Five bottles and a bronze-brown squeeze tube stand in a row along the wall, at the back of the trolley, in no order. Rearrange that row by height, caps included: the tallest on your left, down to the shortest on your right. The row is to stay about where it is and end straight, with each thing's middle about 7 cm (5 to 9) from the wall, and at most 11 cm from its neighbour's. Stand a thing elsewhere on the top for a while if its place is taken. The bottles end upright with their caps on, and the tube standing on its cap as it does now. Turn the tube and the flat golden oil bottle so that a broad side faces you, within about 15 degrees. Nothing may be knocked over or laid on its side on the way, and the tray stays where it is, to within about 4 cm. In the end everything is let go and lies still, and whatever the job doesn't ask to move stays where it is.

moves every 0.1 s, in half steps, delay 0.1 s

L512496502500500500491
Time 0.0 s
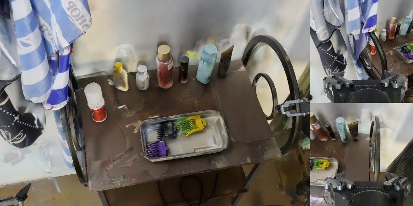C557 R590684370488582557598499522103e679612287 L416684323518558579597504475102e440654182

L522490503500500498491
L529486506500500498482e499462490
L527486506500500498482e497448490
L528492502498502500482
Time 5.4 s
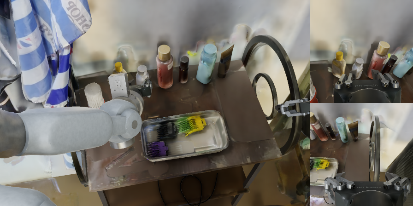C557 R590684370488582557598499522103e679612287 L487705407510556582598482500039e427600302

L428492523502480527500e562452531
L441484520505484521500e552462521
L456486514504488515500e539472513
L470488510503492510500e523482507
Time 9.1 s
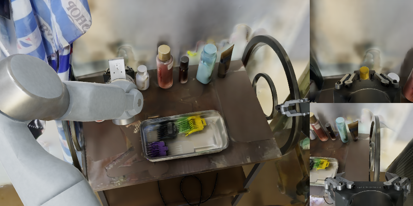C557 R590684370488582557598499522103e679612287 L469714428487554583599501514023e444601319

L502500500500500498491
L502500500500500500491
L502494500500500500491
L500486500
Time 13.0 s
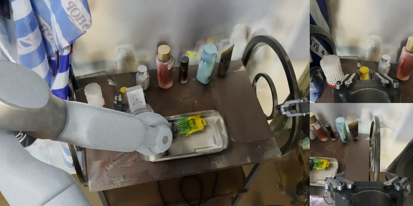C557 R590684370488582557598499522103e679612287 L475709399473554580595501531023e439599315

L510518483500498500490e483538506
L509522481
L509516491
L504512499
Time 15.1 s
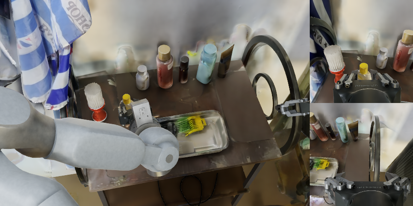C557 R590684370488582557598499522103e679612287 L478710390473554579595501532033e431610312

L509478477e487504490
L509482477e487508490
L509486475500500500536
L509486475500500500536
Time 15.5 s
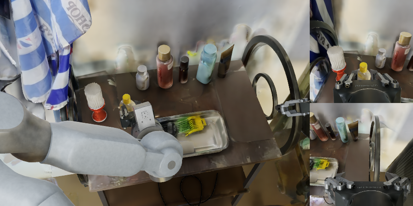C557 R590684370488582557598499522103e679612287 L479707386473554580595501532033e429610310

L511480477500500500526
L511480477500502500508
L511482479
L504490488
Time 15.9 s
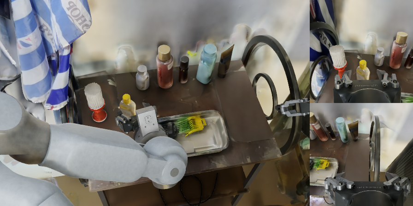C557 R590684370488582557598499522103e679612287 L481704381473554579595501532068e429608310

L500494498
hold
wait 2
L506496513502502500500e502500502
L528494546504512501500e505504507
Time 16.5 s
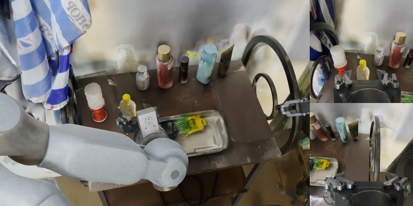C557 R590684370488582557598499522103e679612287 L482703380473554580595501531068e429608309

L553494588506526501500e507506511
L565496614506534503500e508510513
L566498620502536502500e510512515
L565502612500536502500e510512515
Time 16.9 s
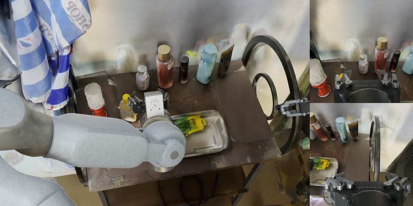C557 R590684370488582557598499522103e679612287 L494702397490552585599501511068e430609311

L554504596498530500500e510512514
L539508570496524499500e508510513
L520504545498514500500e505506507
L505502519e503504505
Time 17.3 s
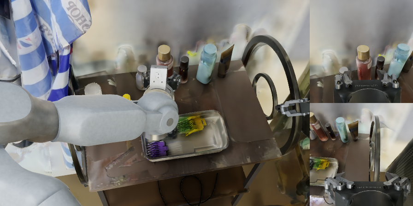C557 R590684370488582557598499522103e679612287 L505703414508553584599501490068e432611313

L503502505
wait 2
L502504498
L502504498
hold
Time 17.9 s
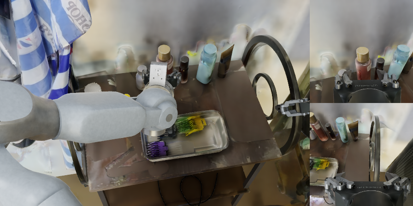C557 R590684370488582557598499522103e679612287 L506703416509553584599501489068e432611314

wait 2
L501508510
L501514520
L500516526
L500514526
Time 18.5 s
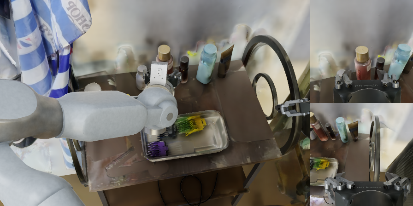C557 R590684370488582557598499522103e679612287 L506705418509554584599501488068e434612315

L500516526
L501518524
L498516526
L500516526
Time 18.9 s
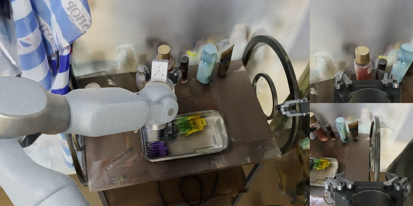C557 R590684370488582557598499522103e679612287 L507708423509554584599501488068e436615318

L499514524498498500500
L499514520
L501510520
L502512518
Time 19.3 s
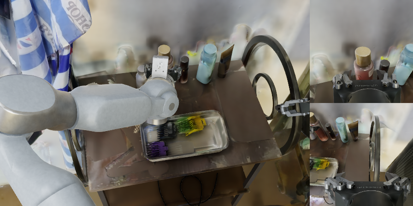C557 R590684370488582557598499522103e679612287 L507711427509554584599501489068e439617321

L500510516
L498508516
L500508514
L500508512
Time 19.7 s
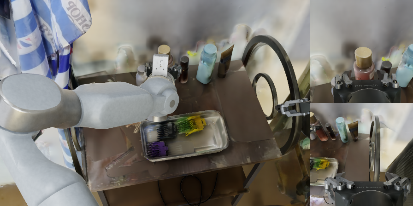C557 R590684370488582557598499522103e679612287 L507713430509554584599501489068e440618322

L501508510
L499506508
L501504504500500500491
L500500502500500500491
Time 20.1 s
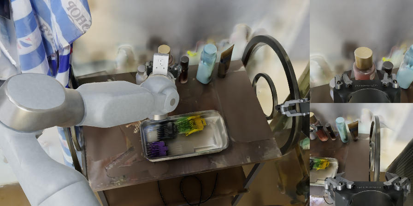C557 R590684370488582557598499522103e679612287 L507714432509554584599501489067e441619323

L500500500500500500482
L500500500500500500482
L500500500500500500482
L500500500500500500482
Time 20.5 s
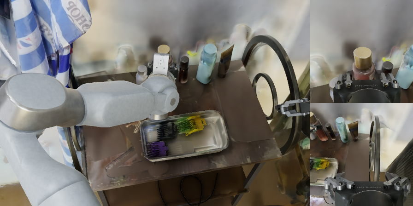C557 R590684370488582557598499522103e679612287 L507714432509554584599501489054e442619323

L500500500500500500491
L500500500500500500491
L500494500500500500491
L500486500
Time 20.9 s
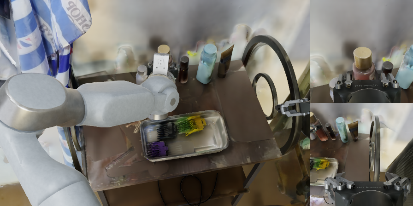C557 R590684370488582557598499522103e679612287 L507714432509554584599501489054e442619323

L500476498
L498466498
L498472500
L502484502
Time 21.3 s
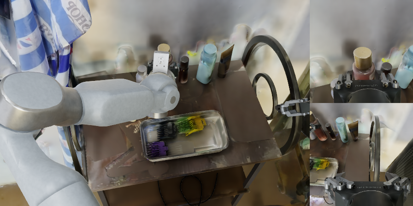C557 R590684370488582557598499522103e679612287 L507712431509555583599501489054e441617322

L502492502
L499492504
L499492504
L499492504
L499492504
L500494502
L500496502
